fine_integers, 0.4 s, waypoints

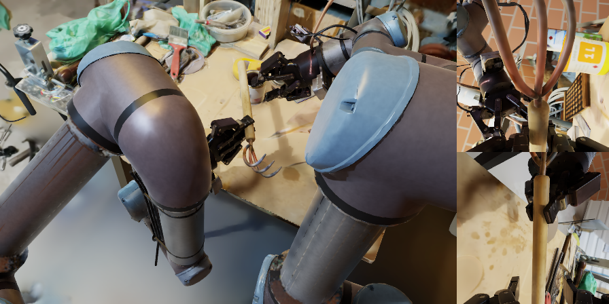R 527 -164 185, 14 73 -66, 5 66 75, 55. L 438 -126 159, 58 -81 11, -7 -18 -98, 22. Camera -117 -13 861, 57 -8 -82, -5 -100 6
52672,-16397,18513,1590,27684,12349,5492,43839,-12618,15918,-7215,17516,-20615,2219

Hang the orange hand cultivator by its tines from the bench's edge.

51684,-21521,24638,1578,27662,12321,5538,39802,-10184,20992,-10292,19364,-22081,17
